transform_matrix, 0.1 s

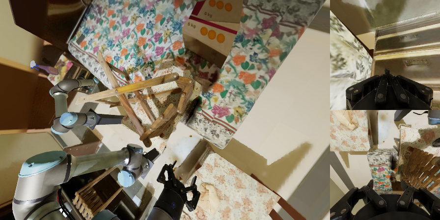R 372 -584 1004, 47 2 -88, 2 100 3, 87. L 234 1207 306, 23 84 -50, -96 27 0, 0. Camera 555 -513 1458, -6 28 -96, 54 -80 -27
right matrix: -0.880 0.023 0.474 0.372 0.037 0.999 0.018 -0.584 -0.473 0.034 -0.881 1.004; gripper: 0.087
left matrix: -0.135 -0.963 0.233 0.234 -0.477 0.269 0.836 1.207 -0.868 0.002 -0.496 0.306; gripper: 0.000

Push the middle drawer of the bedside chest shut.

left matrix: -0.139 -0.963 0.231 0.231 -0.483 0.269 0.833 1.213 -0.864 0.004 -0.503 0.290
